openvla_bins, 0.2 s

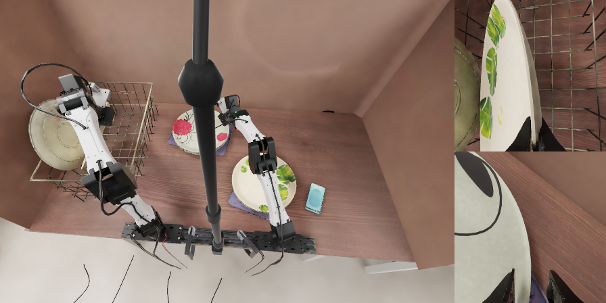R -13 -196 1180, -27 -18 95, 84 -53 13, 20. L -470 -127 827, -21 2 98, 97 12 20, 3. Camera 964, 2 -54 -84

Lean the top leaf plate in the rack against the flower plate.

128 128 128 128 128 128 52 119 130 130 128 132 125 0
